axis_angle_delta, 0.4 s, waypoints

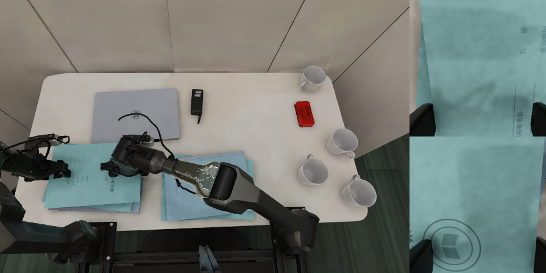R 208 199 56, 4 19 -98, 4 -98 -19, 67. L 199 428 65, 2 -18 -98, 4 -98 18, 68. Camera -8 1 864, 38 -6 -92, -4 -100 5

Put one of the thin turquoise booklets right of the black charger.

right position: -0.4 0.9 2.1; rotation: 0.98 -0.15 0.12 3.2; gripper: 6.6
left position: -0.1 -0.7 1.0; rotation: -0.84 0.30 -0.46 1.9; gripper: 6.7
